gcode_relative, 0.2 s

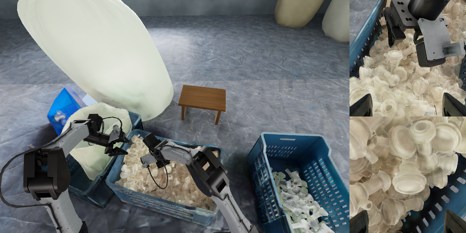R 394 35 309, 38 11 -92, 83 40 39, 69. L 381 191 442, 5 -77 -63, -100 -5 -1, 64. Camera -64 -54 1156, 67 0 -74, -1 -100 -1

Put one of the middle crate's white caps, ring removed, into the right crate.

T1 G91 G1 X0.5 Y0.1 Z-0.3 A0.0 B0.0 C0.0 S67.5
T2 G91 G1 X0.0 Y0.0 Z0.0 A0.0 B0.0 C0.0 S63.7
